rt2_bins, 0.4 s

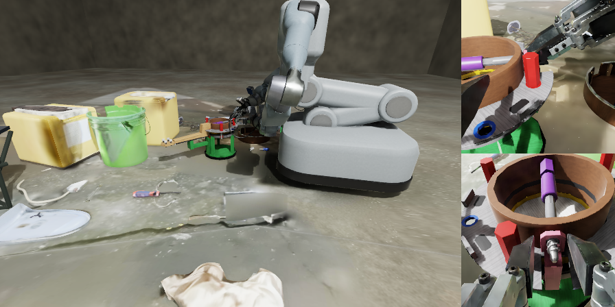R 348 -122 208, 56 67 -49, 76 -65 -2, 30. L 271 -61 233, 61 -77 -17, -78 -62 0, 100. Camera 43 1275 603, 20 -89 -40, -98 -22 0

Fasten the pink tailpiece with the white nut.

0 98 104 123 122 131 134 158 128 128 128 128 128 128 0
